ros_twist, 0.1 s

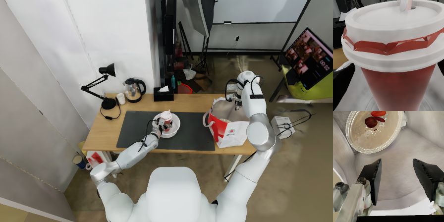R 648 -458 337, 23 -17 -96, 96 -15 25, 38. L 717 28 135, 89 -38 -26, -39 -92 -2, 97. Camera -113 9 1161, 67 1 -75, 0 -100 -2

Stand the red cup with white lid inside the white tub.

right_twist: {linear: {x: 0.000, y: 0.000, z: 0.000}, angular: {x: 0.00, y: 0.00, z: 0.00}}
right_gripper: {position: 0.038}
left_twist: {linear: {x: -0.002, y: -0.003, z: -0.003}, angular: {x: 0.00, y: 0.00, z: 0.00}}
left_gripper: {position: 0.098}
